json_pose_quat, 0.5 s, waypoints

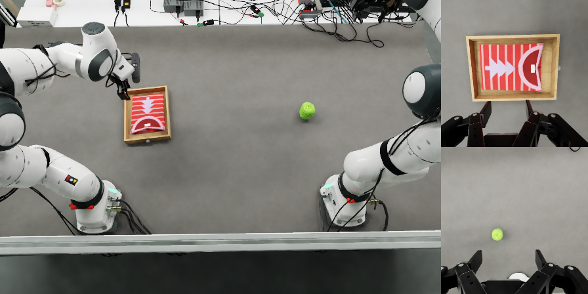R 520 -536 459, -10 0 -99, -10 -100 1, 88. L 408 399 198, -1 0 -100, -99 -11 1, 60. Camera -275 21 1187, 39 -2 -92, -2 -100 1
{"right": {"position": [0.520, -0.536, 0.459], "rotation": [0.003, 0.997, -0.049, -0.051], "gripper": 0.088}, "left": {"position": [0.408, 0.399, 0.198], "rotation": [0.002, 0.745, -0.667, -0.005], "gripper": 0.060}}

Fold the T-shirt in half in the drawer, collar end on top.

{"left": {"position": [0.407, 0.399, 0.199], "rotation": [0.002, 0.745, -0.667, -0.004]}}
